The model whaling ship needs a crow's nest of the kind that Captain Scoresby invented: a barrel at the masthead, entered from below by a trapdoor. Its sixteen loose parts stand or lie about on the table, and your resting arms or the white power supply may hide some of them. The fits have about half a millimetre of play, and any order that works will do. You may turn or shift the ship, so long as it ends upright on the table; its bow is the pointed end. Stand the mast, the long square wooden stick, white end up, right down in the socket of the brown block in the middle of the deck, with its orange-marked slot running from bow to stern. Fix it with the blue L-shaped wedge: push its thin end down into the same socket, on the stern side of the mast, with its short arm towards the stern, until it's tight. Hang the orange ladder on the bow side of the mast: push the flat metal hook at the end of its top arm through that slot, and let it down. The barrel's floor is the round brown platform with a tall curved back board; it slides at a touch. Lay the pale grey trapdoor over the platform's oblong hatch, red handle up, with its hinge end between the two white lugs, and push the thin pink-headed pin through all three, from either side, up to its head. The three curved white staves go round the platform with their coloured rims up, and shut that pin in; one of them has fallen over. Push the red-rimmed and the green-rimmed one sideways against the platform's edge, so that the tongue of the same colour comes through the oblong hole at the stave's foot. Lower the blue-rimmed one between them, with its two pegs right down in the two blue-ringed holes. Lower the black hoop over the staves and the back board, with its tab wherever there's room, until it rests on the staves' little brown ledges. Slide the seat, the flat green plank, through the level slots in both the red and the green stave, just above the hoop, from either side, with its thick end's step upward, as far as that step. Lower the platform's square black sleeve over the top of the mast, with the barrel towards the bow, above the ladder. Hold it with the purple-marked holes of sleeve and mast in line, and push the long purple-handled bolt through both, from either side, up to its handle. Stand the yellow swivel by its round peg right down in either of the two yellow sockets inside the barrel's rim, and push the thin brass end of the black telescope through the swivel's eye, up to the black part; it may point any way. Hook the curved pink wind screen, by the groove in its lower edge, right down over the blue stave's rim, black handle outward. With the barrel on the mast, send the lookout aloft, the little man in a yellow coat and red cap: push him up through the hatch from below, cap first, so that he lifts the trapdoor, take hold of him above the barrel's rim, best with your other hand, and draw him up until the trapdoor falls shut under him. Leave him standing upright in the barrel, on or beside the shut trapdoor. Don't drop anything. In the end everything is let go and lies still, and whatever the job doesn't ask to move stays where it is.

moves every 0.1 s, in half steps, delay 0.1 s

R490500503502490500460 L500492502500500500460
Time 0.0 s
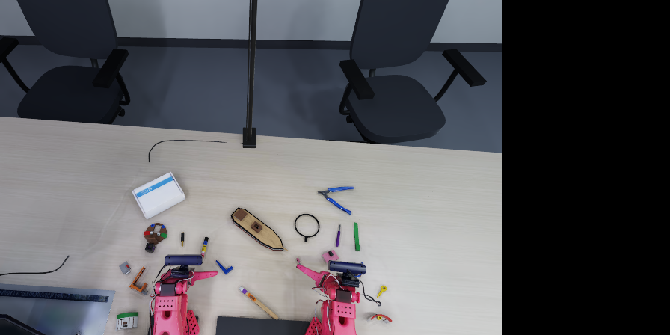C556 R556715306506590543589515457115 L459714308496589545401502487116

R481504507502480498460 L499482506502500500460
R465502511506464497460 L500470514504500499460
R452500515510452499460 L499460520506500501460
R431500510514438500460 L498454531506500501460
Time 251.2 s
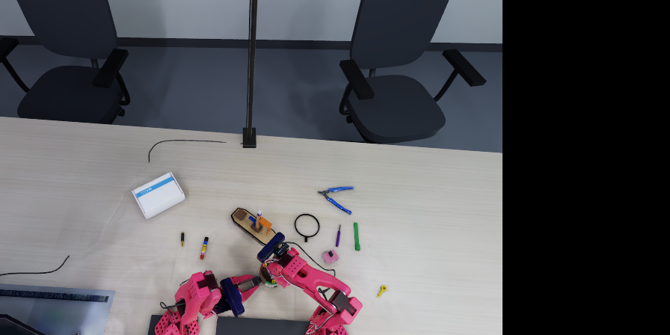C556 R522713304501600501555501417003 L508717304580543541546500411019

R497498505
R497498505
R499498504
hold
L500500500
L499500504502498502490
L499500504
hold
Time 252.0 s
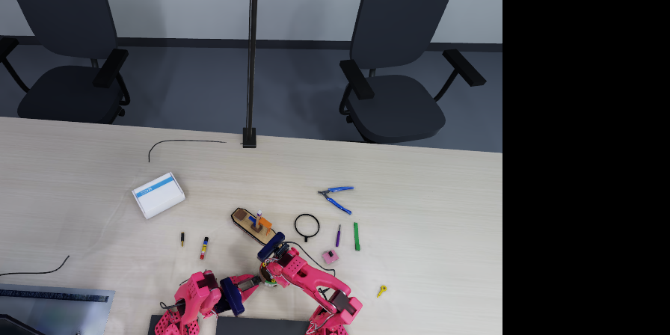C556 R522713305500600502555502416003 L507717305580543542547500412019

hold
hold
R500500498500500500514
R500500498500500500508
R500500498498500498505
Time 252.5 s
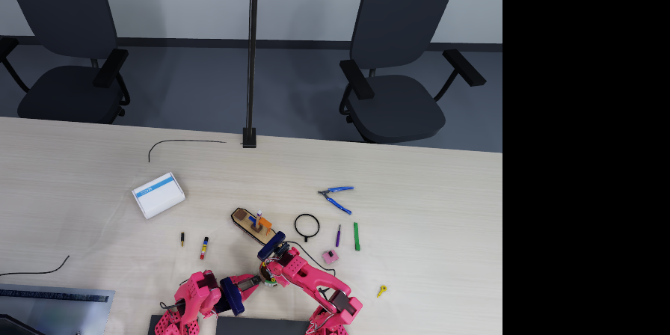C556 R522713305499600502555502416011 L507717305580543542547500412019

hold
hold
hold
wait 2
R504496497
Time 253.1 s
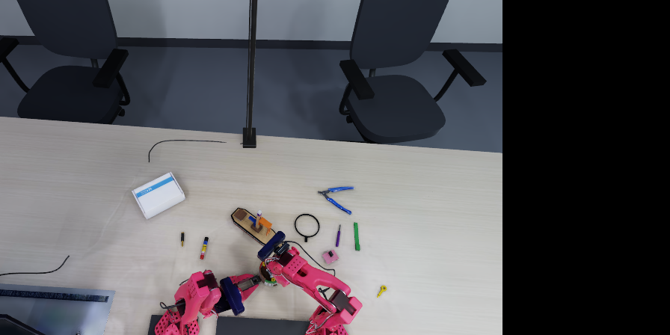C556 R522713305500600502554502416011 L507717305580543542547500412019

R508492497
R506478497
R506468497
R517476506504486501500
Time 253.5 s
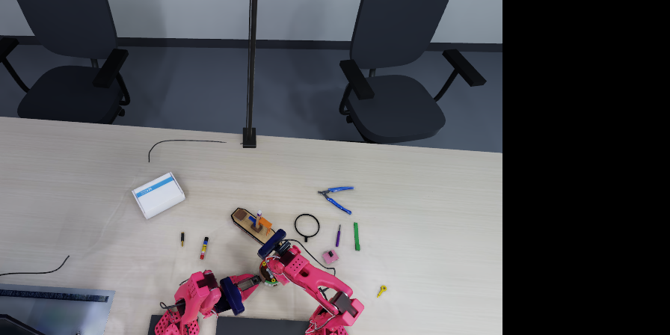C556 R521707307495600507556509418011 L507717305580543542547500412019

R530492512509474503500
R539498520516466502500
R545502528524458500500
R545510542532458495500
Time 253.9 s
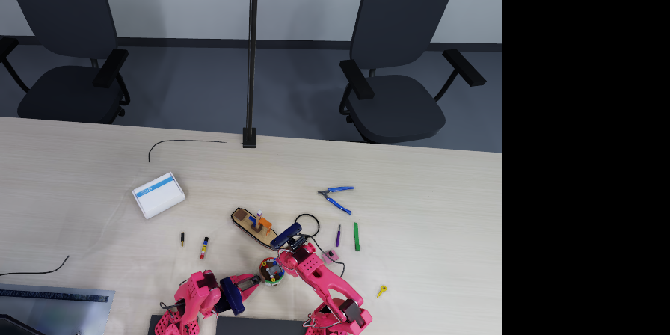C556 R527704313487597521573523436011 L507717305580543542547500412019

R544518550532458487500
R547532558531458479500
R550542565530462473500
R550546553522470472500
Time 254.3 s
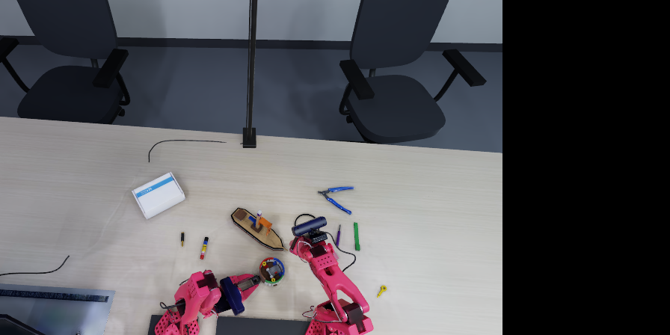C556 R535706329486587547592529473011 L507717305580543542547500412019

R547542542518476473500
R536536523509484478500
R527530506502492486500
R514520496497496492500
